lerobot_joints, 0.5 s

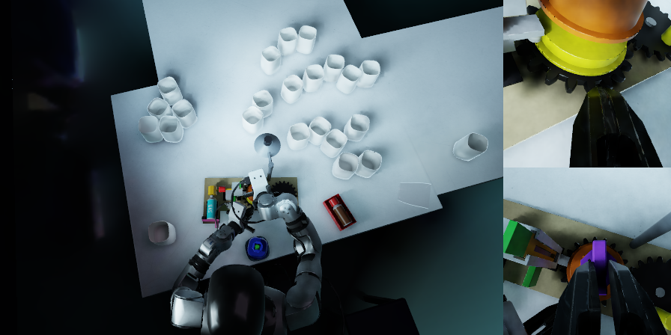R joints -61 -21 18 5 101 73 -71, 362 -38 134, 59 19 -79, 31 -95 0, 10. L joints -20 19 -30 -6 -40 35 10, 306 -21 21, 66 -57 -49, -48 -82 30, 0. Camera 77 -22 1150, 33 0 -94, -1 -100 0
{"right_j1.pos": -60.7, "right_j2.pos": -20.7, "right_j3.pos": 17.5, "right_j4.pos": 5.4, "right_j5.pos": 100.9, "right_j6.pos": 72.6, "right_j7.pos": -71.4, "right_grip.pos": 12, "left_j1.pos": -20.1, "left_j2.pos": 19.4, "left_j3.pos": -29.5, "left_j4.pos": -6.0, "left_j5.pos": -39.6, "left_j6.pos": 35.1, "left_j7.pos": 10.0, "left_grip.pos": 0}

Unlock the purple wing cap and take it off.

{"right_j1.pos": -67.4, "right_j2.pos": -34.7, "right_j3.pos": 29.8, "right_j4.pos": 4.1, "right_j5.pos": 72.4, "right_j6.pos": 76.5, "right_j7.pos": -14.5, "right_grip.pos": 0, "left_j1.pos": -20.1, "left_j2.pos": 19.5, "left_j3.pos": -29.4, "left_j4.pos": -5.9, "left_j5.pos": -39.6, "left_j6.pos": 34.8, "left_j7.pos": 10.3, "left_grip.pos": 0}
